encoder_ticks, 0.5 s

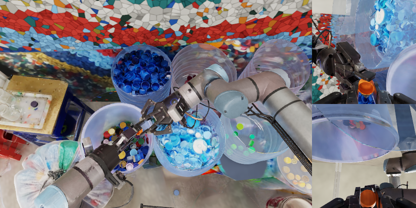R joints 96 -73 89 -73 -22 -124, 485 49 352, -30 90 -31, -95 -32 0, 28. L joints 47 -95 129 -187 -98 -76, 482 66 361, 56 -71 -44, -14 44 -89, 29. Camera 299 41 1005, 37 -9 -92, -23 -97 0
3138,1212,3063,1219,1796,636,28,2584,965,3515,-85,928,1182,29

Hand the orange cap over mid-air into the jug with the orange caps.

3131,1211,3058,1237,1792,622,0,2594,929,3527,-51,916,1189,40
